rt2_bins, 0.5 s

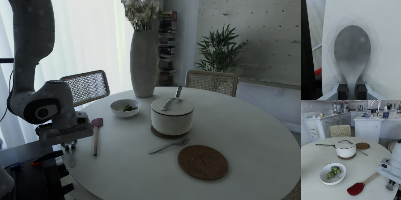R 259 112 13, -1 0 -100, 99 -14 -1, 12. Camera 189 -600 484, 51 77 -38, 83 -56 -1

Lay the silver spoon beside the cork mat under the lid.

0 131 126 136 128 128 128 255
